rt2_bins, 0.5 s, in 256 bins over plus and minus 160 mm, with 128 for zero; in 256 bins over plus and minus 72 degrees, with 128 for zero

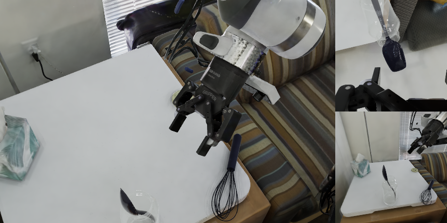R 533 157 291, 15 76 -63, -83 44 33, 88. Camera 381 515 929, 28 -52 -81, -88 -47 0

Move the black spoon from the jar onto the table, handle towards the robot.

0 138 163 102 131 106 131 0
